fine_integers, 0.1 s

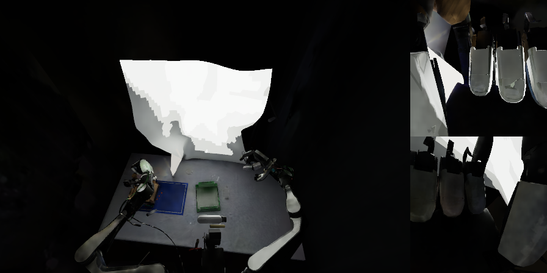R 529 -229 269, -21 91 35, -98 -22 1, 40, tips 43 105 70, 46 39 77, 26 76 6, 41 75 -7, 54 72 -21. L 464 403 258, 3 34 -94, 100 -8 1, 18, tips 43 -93 68, 44 -48 68, 25 -71 7, 30 -78 -18, 50 -69 -22. Camera -42 23 1209, 64 -3 -77, -3 -100 1
52898,-22864,26901,-10685,8614,15480,3960,4279,10479,7047,4643,3941,7679,2598,7568,646,4070,7456,-750,5434,7222,-2126,46439,40350,25753,-21238,-19545,-3783,1766,4323,-9297,6819,4449,-4810,6831,2539,-7109,666,2990,-7775,-1763,5036,-6894,-2173

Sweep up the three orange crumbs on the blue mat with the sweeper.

52905,-22862,26930,-10685,8607,15475,4504,4279,10466,7047,4644,3965,7673,2599,7568,647,4070,7456,-750,5434,7222,-2126,46286,40480,25534,-21100,-19664,-3534,0,4310,-9313,6831,4449,-4802,6834,2537,-7109,663,2999,-7779,-1755,5041,-6895,-2168
